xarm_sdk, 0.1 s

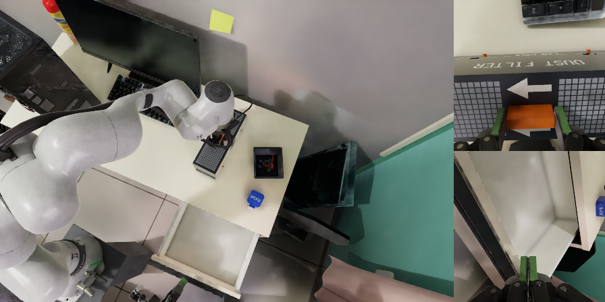R 96 -60 32, 76 -11 -64, 61 -21 76, 0. L 604 62 128, -1 -1 -100, 100 2 -1, 50. Camera 294 -122 1147, 26 13 -96, 47 -88 1
right.set_servo_cartesian([95.5, -59.8, 32.0, 129.8, -5.5, 77.4])
right.set_gripper_position(0)
left.set_servo_cartesian([603.8, 61.9, 127.6, -179.5, 0.4, 90.9])
left.set_gripper_position(501)

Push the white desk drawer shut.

right.set_servo_cartesian([45.5, -38.9, 13.9, 124.7, 0.2, 95.6])
left.set_servo_cartesian([603.7, 61.9, 127.6, -179.5, 0.4, 90.9])
left.set_gripper_position(105)
